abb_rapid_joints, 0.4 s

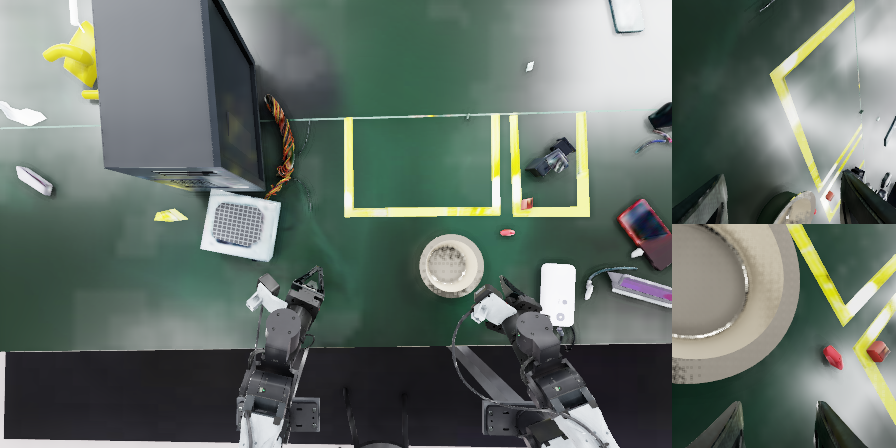R joints 22 79 43 -14 9 -42, 341 -202 108, 65 9 -75, 67 -52 52, 36. L joints -12 75 50 -19 8 -83, 361 208 171, 67 -28 -68, 63 -26 73, 55. Camera 463 143 962, 2 2 -100, 0 -100 -2
T_ROB_R: MoveAbsJ [21.5,78.9,42.7,-13.7,9.1,-41.7], vmax, fine, tool0;
T_ROB_R: g_MoveTo 36.3;
T_ROB_L: MoveAbsJ [-12.3,75.4,50.4,-18.7,7.9,-82.8], vmax, fine, tool0;
T_ROB_L: g_MoveTo 55.2;

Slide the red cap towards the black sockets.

T_ROB_R: MoveAbsJ [17.0,91.2,53.6,-19.0,14.1,0.7], vmax, fine, tool0;
T_ROB_R: g_MoveTo 22.7;
T_ROB_L: g_MoveTo 56.2;
